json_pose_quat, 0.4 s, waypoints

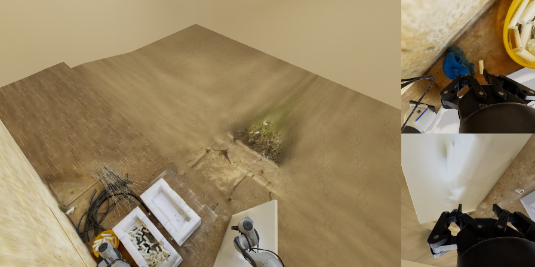R 475 -281 217, 17 -1 -99, 8 100 0, 88. L 319 743 92, -17 -2 -98, 98 8 -18, 36. Camera 81 79 2026, 63 -5 -78, -7 -100 0
{"right": {"position": [0.475, -0.281, 0.217], "rotation": [0.083, 0.039, 0.996, -0.003], "gripper": 0.088}, "left": {"position": [0.319, 0.743, 0.092], "rotation": [0.057, -0.673, -0.734, 0.067], "gripper": 0.036}}

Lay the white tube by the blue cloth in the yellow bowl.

{"right": {"gripper": 0.087}, "left": {"position": [0.330, 0.752, 0.030], "rotation": [0.058, -0.688, -0.721, 0.065]}}
